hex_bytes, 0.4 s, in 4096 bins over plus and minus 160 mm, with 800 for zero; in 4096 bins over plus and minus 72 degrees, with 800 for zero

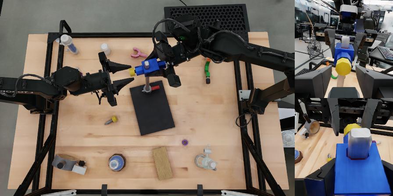R -1 641 240, -83 51 -21, -25 0 97, 42. L -63 642 224, 97 -1 25, 25 -12 -96, 39. Camera 949, -1 98 21, 100 1 0

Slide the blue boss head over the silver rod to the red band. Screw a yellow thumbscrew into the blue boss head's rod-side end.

800800800800800800FFF7F77F87F37F87F45887FB
